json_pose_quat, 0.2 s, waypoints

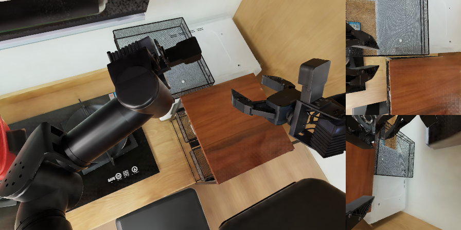R 377 -232 405, 80 12 -59, 15 -99 0, 103. L 448 -49 295, 1 -39 -92, -100 -1 0, 39. Camera 183 124 906, 29 -25 -92, -32 -94 15
{"right": {"position": [0.377, -0.232, 0.405], "rotation": [0.033, -0.888, -0.067, -0.454], "gripper": 0.103}, "left": {"position": [0.448, -0.049, 0.295], "rotation": [0.139, 0.695, -0.691, 0.143], "gripper": 0.039}}

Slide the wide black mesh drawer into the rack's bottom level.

{"left": {"position": [0.451, -0.053, 0.298], "rotation": [0.119, 0.711, -0.682, 0.125], "gripper": 0.040}}
